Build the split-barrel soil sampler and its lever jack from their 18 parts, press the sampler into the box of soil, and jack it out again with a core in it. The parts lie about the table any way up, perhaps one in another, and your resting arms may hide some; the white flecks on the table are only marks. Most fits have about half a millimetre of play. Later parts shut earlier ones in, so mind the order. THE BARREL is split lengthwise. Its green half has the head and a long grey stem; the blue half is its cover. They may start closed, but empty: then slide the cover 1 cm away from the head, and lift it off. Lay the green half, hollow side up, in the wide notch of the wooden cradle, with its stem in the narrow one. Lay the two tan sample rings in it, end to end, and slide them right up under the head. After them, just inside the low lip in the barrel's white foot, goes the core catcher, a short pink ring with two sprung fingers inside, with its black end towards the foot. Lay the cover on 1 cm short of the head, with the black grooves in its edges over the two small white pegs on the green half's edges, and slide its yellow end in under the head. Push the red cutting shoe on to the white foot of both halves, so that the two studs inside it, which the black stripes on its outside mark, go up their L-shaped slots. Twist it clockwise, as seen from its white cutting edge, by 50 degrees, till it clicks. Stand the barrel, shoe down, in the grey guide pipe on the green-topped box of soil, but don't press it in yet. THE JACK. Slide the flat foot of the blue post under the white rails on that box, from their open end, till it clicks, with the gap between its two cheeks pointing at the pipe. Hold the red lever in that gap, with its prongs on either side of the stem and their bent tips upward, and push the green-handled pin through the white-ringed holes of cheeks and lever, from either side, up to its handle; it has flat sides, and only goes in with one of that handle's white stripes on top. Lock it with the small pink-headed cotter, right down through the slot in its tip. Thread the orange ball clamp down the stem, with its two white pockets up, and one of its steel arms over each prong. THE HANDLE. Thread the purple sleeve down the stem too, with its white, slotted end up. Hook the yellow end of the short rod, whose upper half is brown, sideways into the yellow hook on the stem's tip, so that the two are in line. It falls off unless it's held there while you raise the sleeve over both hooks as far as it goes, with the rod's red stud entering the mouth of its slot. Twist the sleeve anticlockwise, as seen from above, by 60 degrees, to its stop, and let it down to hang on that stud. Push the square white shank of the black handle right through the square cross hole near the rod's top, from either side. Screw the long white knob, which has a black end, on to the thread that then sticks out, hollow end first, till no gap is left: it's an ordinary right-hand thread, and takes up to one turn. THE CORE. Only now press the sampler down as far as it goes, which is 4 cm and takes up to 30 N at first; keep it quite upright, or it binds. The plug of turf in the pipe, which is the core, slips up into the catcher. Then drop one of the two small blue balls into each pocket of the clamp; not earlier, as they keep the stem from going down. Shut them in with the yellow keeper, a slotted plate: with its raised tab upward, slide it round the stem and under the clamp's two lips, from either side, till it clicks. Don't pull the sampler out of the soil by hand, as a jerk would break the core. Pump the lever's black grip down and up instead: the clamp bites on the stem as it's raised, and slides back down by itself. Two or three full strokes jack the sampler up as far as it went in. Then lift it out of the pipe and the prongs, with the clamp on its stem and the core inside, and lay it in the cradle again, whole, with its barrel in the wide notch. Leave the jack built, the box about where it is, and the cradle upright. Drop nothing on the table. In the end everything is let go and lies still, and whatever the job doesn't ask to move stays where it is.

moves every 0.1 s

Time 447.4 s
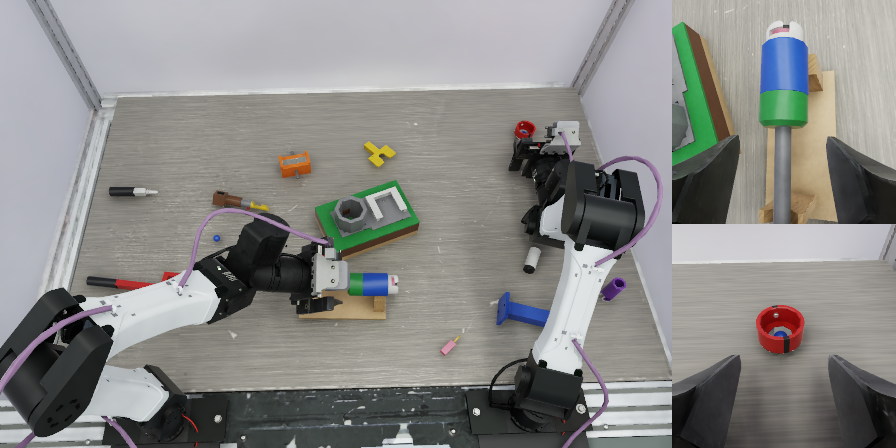C560 R602732440500501600600499500065 L501716347587547516501531405064

R497506507
R496505506
R496501506
R497498505
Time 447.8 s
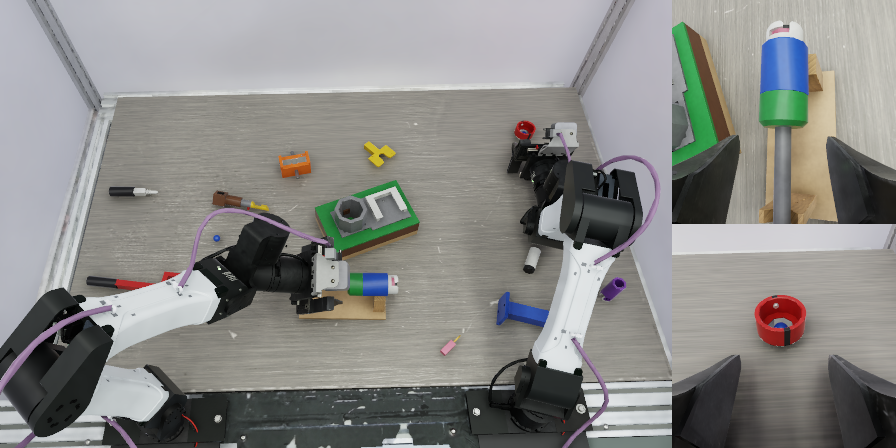C560 R602734440500503600600500500065 L501716347587547516501531405064

R497495505503498500500
R497495505503498500500
R497495505503498500500
R497495504503498500500
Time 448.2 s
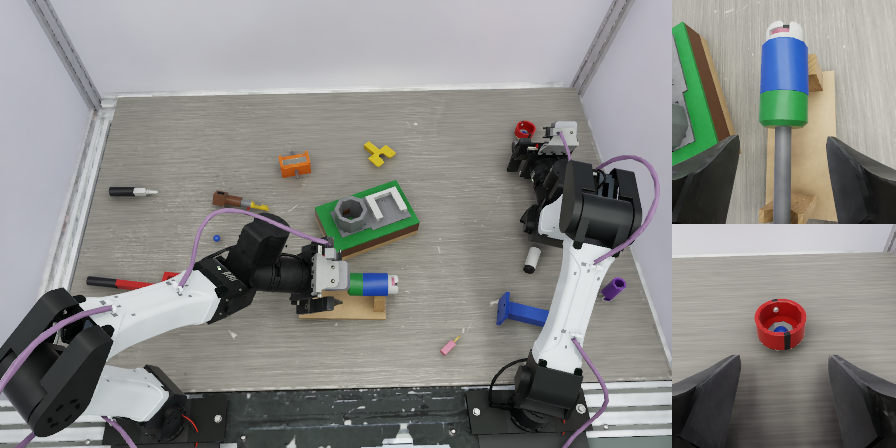C560 R602734441500502600600500500065 L501716347587547516501531405064

R497497503
R497497501
R497496501
R498495501
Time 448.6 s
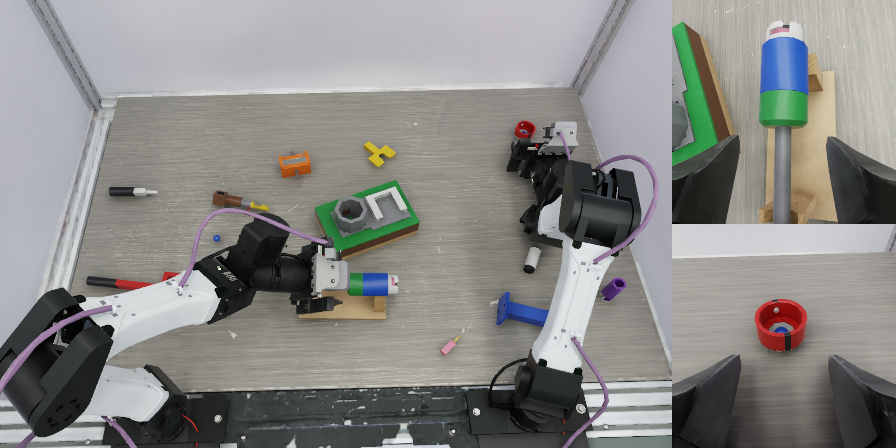C560 R602734441500502600600500500065 L501716347587547516501531405064

R498495501
R499497501
hold
hold
